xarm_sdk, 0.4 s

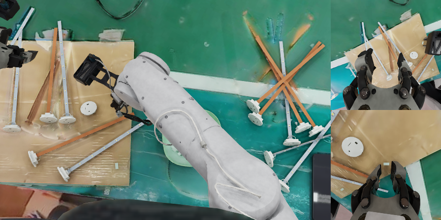R 477 153 18, 14 31 -94, 91 -41 0, 24. L 508 368 174, 52 -18 -84, -33 -94 0, 59. Camera 183 -2 1017, 26 4 -96, 14 -99 0
right.set_servo_cartesian([477.3, 153.4, 17.6, -179.9, -20.1, 66.0])
right.set_gripper_position(169)
left.set_servo_cartesian([507.8, 368.0, 173.7, 180.0, -33.2, -19.2])
left.set_gripper_position(414)

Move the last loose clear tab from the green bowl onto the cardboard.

right.set_servo_cartesian([476.9, 151.9, 50.9, -179.9, -20.2, 66.0])
right.set_gripper_position(185)
left.set_servo_cartesian([507.7, 367.9, 173.4, 180.0, -33.2, -19.2])
left.set_gripper_position(419)
